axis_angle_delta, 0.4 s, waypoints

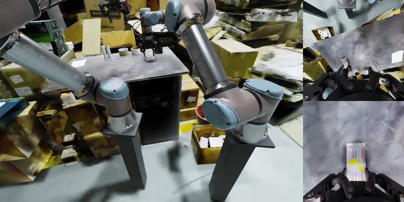R 635 245 801, 0 0 -100, -28 96 0, 66. L 370 341 1080, 46 0 -89, 1 100 0, 88. Camera -475 19 1159, 79 17 -58, 16 -98 -8

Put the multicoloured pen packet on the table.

right position: -0.1 0.2 -1.2; rotation: -0.07 0.58 0.81 0.8; gripper: 8.1
left position: 0.0 0.0 0.0
